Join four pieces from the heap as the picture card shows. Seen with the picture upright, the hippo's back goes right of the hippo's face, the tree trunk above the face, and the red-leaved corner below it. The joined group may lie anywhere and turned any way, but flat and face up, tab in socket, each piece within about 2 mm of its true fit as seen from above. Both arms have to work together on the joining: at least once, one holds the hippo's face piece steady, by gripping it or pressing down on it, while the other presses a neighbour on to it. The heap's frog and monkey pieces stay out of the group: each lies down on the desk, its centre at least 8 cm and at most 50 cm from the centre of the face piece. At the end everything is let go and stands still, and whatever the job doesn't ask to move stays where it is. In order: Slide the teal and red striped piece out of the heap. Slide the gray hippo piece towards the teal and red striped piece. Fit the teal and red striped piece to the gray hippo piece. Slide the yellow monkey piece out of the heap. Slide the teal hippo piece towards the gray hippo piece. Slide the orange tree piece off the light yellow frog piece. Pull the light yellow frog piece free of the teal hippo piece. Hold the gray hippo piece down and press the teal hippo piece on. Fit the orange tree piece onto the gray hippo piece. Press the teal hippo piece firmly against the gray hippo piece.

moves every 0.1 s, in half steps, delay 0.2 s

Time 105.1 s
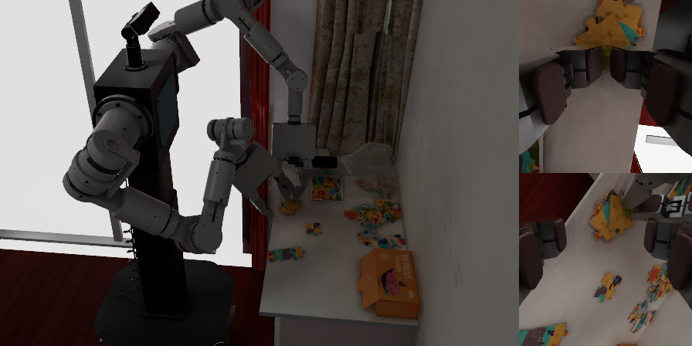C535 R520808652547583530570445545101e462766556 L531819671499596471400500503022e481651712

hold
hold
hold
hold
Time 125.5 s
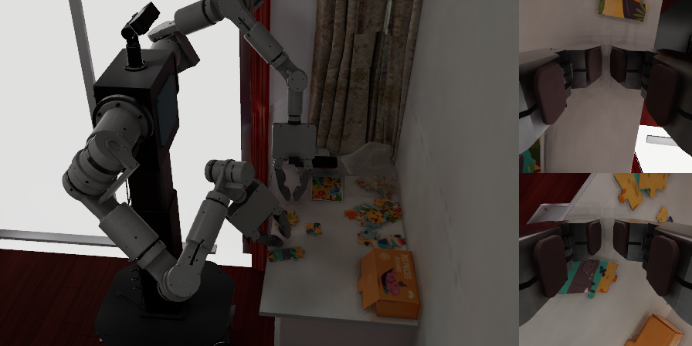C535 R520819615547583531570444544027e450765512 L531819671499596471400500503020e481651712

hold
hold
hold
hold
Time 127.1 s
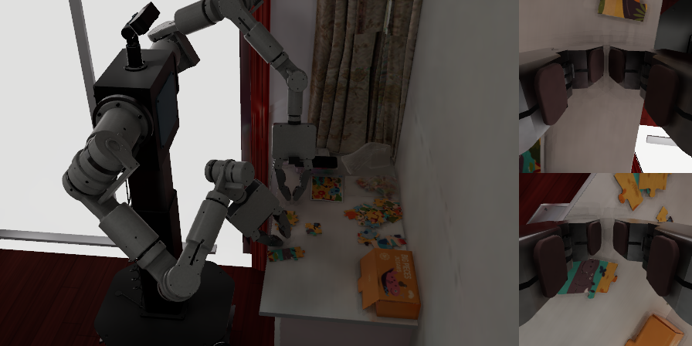C535 R520819615547583531570444544027e450765512 L531819671499596471400500503021e481651712

hold
hold
hold
hold
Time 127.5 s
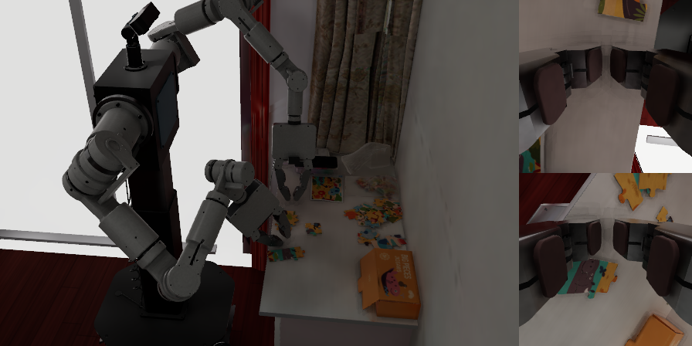C535 R520819615547583531570444544027e450765512 L531819671499596471400500503022e481651712

hold
hold
hold
hold
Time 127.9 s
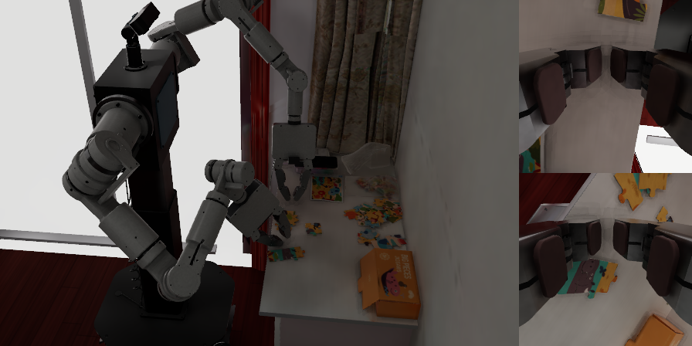C535 R520819615547583531570444544027e450765512 L531819671499596471400500503022e481651712

hold
hold
hold
hold
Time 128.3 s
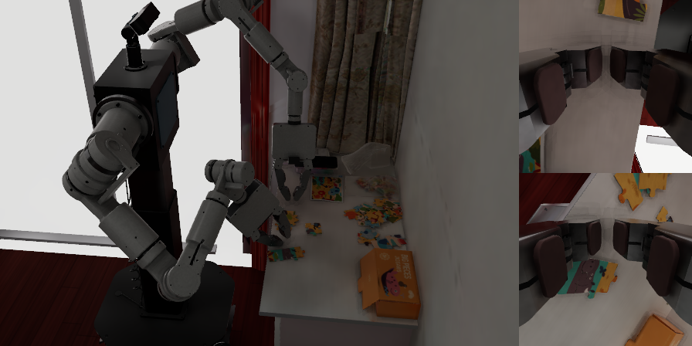C535 R520819615547583531570444544027e450765512 L531819671499596471400500503020e481651712

R504494503 L500496500
R509490505 L500490500
R509482505 L500482502
R507476505 L500476502
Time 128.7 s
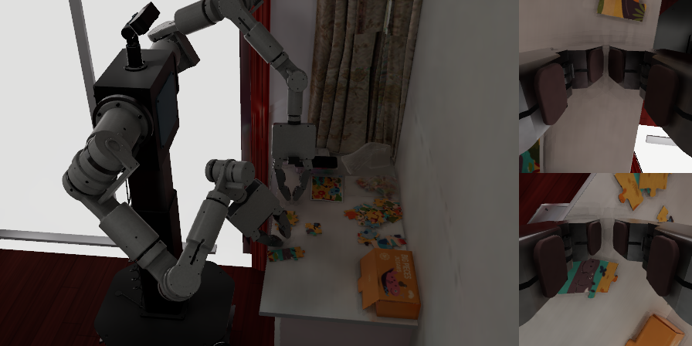C535 R520819615546583530570445545026e450764513 L531818671499596471400500503019e481651712

R504476516500494500516 L497478494500496500510
R503480524498490502512 L496482484498494500510
R504482534497488504522 L495488478498494498515
R505482542496484502518e529492541 L495492474498492498520
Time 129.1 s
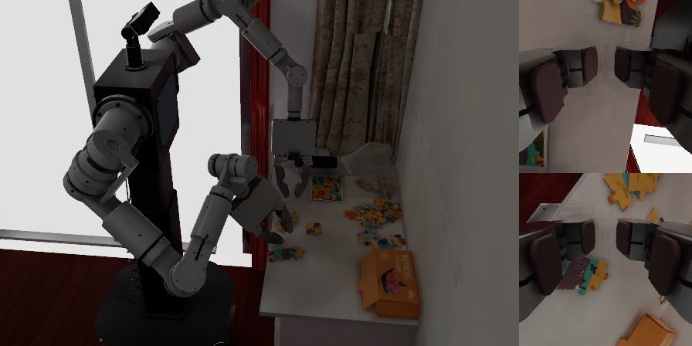C535 R521815617545584531569445547039e454762515 L531814670499596471400499501027e479649712

R504480550498482502528e528494545 L492490465496490500524
R501478556498480504522 L491490459496488500523
R504480550498482504523 L493490457496488498528
R505482542498484502515 L491488457496488498520
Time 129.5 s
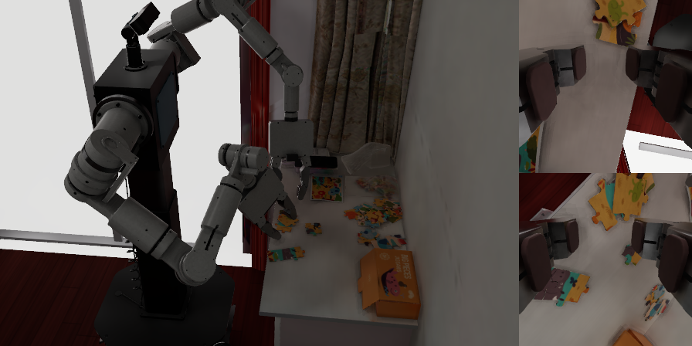C535 R522811626539586534564448557078e460760522 L529812664502595468400500494062e476647710

R501488528498490502511e512502535 L492490463496490500519e490490501
R500492518500494502505e502512534 L494492470498492500512e497490506
R499496512 L495494478498496500510
R500498504 L494496487498498500505
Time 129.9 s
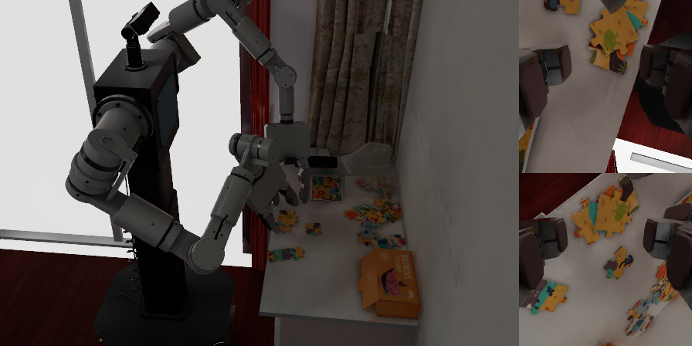C535 R522808633533587537559450564101e465757528 L528810655505594466401500486096e472645708

L497500494
hold
hold
hold
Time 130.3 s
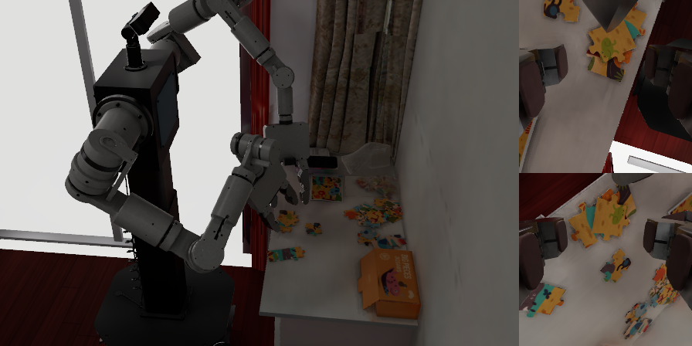C535 R522808634533587537559450564101e465758530 L527810653505594465401500484102e472645708

hold
R502502502500504498495 L500500500500500500496
R502502504500506498495 L500502500
R503506510502510498487 L500506500500500500492
R508508513502516498485e491522529 L500508500500500500487
R508510515502518498478e488526538 L500510502500498500484
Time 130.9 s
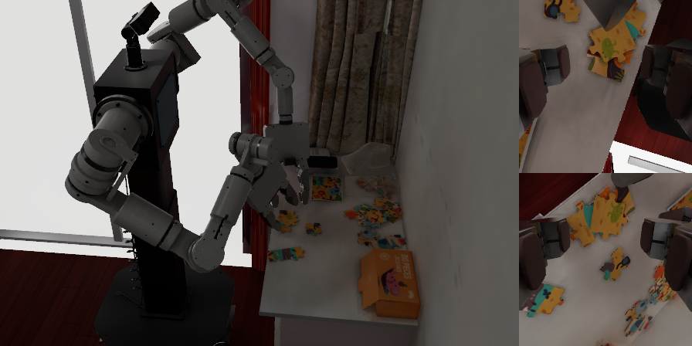C535 R523808634535586536560449561088e464759531 L527810653506594465401500484088e472645708

R507510521503520496480 L498512502500498500483
R509512521505520495486 L498512500500500500482
R511514521505518495478 L500512500500500500484e511504509
R523520523502512498494 L500512500e513504508
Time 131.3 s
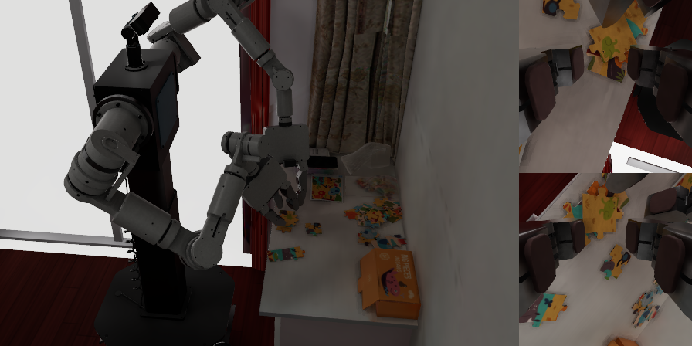C535 R526810637543585532567447551048e463763538 L527812653506594465402500483044e473646708

R529524527500504500492 L498514500500500500483
R520524516e506492499 L500518498500500500481
R509522505e505492487 L500522496
R502516496500500500505 L500520496
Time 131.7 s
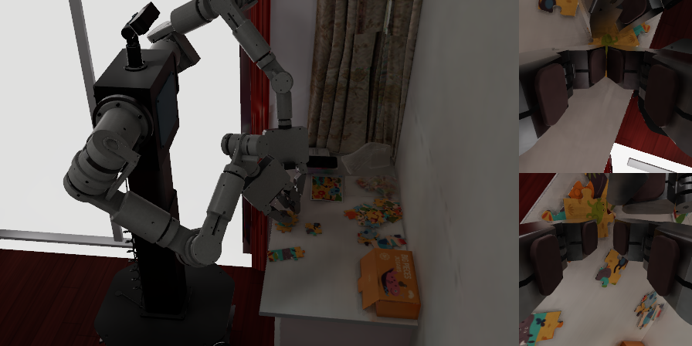C535 R530814642546583531570445545025e462765542 L527814653506594465402500483019e475647709

R495512495 L502518498
R491510495 L502512498
R491510495 L500508498
R496506497e507490487 L500508498
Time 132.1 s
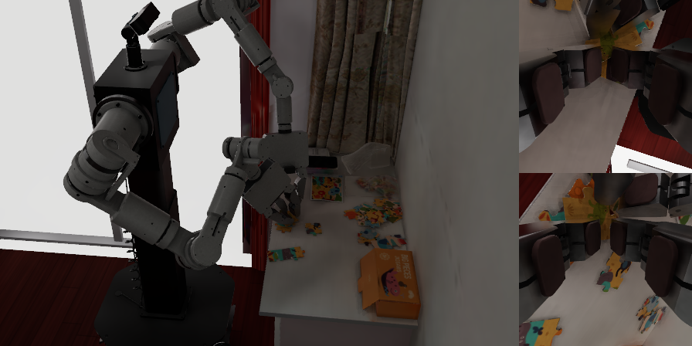C535 R530817642546583531570444545025e462764540 L527818652506594465402500483022e477649708

Re511484489 L500508500
L500506500
L502506500
L502504500
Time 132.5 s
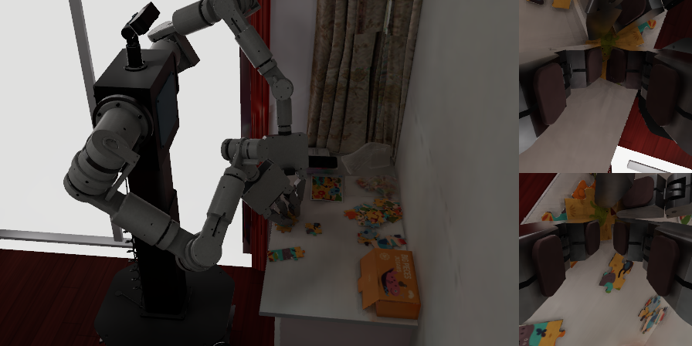C535 R530818642546583531570444544027e462763538 L527820652506594465402500483022e477650708

hold
hold
hold
L499500510500502500500
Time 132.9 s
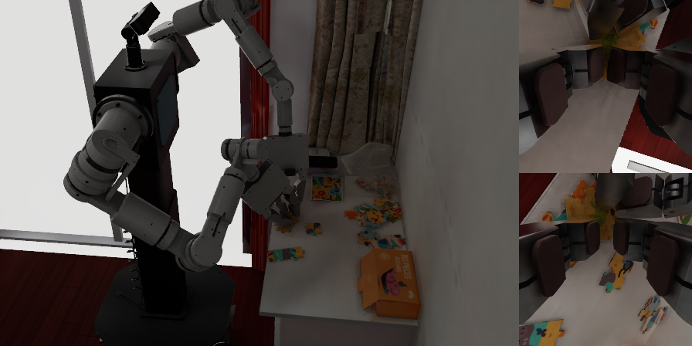C535 R530818642546583531570444544027e462763538 L527820652506594465402500483020e478651708

L498500518502506500500
L499500528502510500500
L498500536502512500500
L499500544502512500500
L500500546504516500500
